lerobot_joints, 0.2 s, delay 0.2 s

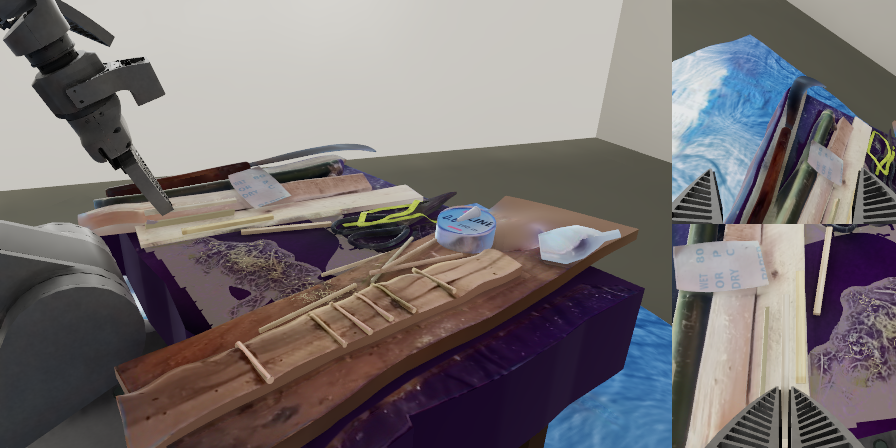R joints 11 2 -135 -107 157 48 -53, 396 80 47, 43 5 -90, -12 -99 -11, 6. L joints 114 -15 -28 -167 -57 72 26, 355 280 251, 77 2 -64, 33 -87 37, 119. Camera 228 -706 348, 47 78 -40, 86 -52 0
{"right_j1.pos": 10.7, "right_j2.pos": 2.0, "right_j3.pos": -135.1, "right_j4.pos": -106.6, "right_j5.pos": 157.2, "right_j6.pos": 47.6, "right_j7.pos": -52.7, "right_grip.pos": 5, "left_j1.pos": 114.4, "left_j2.pos": -15.4, "left_j3.pos": -28.2, "left_j4.pos": -167.3, "left_j5.pos": -57.1, "left_j6.pos": 72.2, "left_j7.pos": 26.4, "left_grip.pos": 99}

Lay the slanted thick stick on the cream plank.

{"right_j1.pos": 8.8, "right_j2.pos": 2.6, "right_j3.pos": -136.2, "right_j4.pos": -104.0, "right_j5.pos": 157.1, "right_j6.pos": 47.1, "right_j7.pos": -51.4, "right_grip.pos": 2, "left_j1.pos": 114.4, "left_j2.pos": -15.4, "left_j3.pos": -28.2, "left_j4.pos": -167.3, "left_j5.pos": -57.1, "left_j6.pos": 72.2, "left_j7.pos": 26.4, "left_grip.pos": 99}
